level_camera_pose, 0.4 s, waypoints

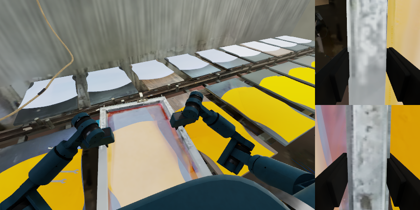R 132 617 542, -10 95 30, 95 0 30, 36. L -286 616 411, -9 95 30, 96 0 29, 36. Base. Head -20 40. Camera 698, 0 64 77, 100 0 0
R533654386490595530595500530036 L429654353491595530596500529036 B500500500 E500500

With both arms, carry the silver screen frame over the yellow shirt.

R533654386491595530595500530000 L429654353491595530596500529000 B501480504 E501500
